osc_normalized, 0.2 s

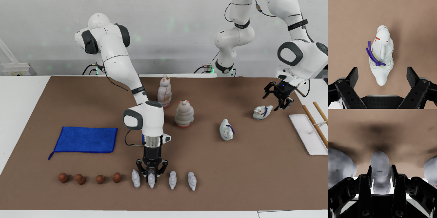R 797 -77 27, 65 -4 -76, 3 100 -3, 35. L 432 547 101, 7 -19 -98, -94 -35 1, 85. Camera 1036 -40 875, -59 2 -80, 1 100 2

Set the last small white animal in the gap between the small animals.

[-0.001, 0.000, -0.036, -0.001, 0.003, 0.006, 0.99, 0.000, 0.000, 0.000, 0.000, 0.000, 0.000, -0.93]
